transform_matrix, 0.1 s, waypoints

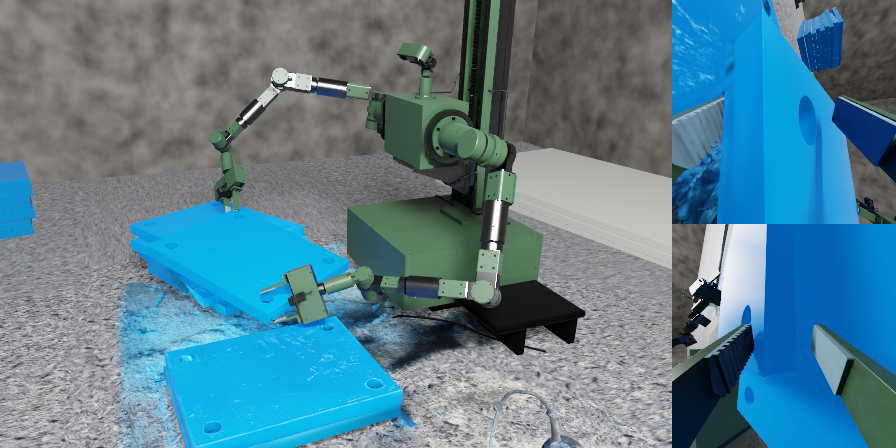R 599 -323 266, 8 74 -66, 43 -63 -65, 53. L 604 256 164, 90 -30 -33, 22 -35 91, 86. Camera 938 1742 965, -32 -88 -34, -94 34 0
right matrix: 0.898 0.431 0.085 0.599 0.232 -0.628 0.743 -0.323 0.373 -0.647 -0.664 0.266; gripper: 0.053
left matrix: 0.387 0.220 0.895 0.604 0.888 -0.349 -0.299 0.256 0.247 0.911 -0.331 0.164; gripper: 0.086

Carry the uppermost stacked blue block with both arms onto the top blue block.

right matrix: 0.894 0.441 0.080 0.599 0.250 -0.639 0.727 -0.326 0.372 -0.630 -0.682 0.260; gripper: 0.048
left matrix: 0.387 0.219 0.896 0.609 0.888 -0.350 -0.298 0.260 0.248 0.911 -0.330 0.165
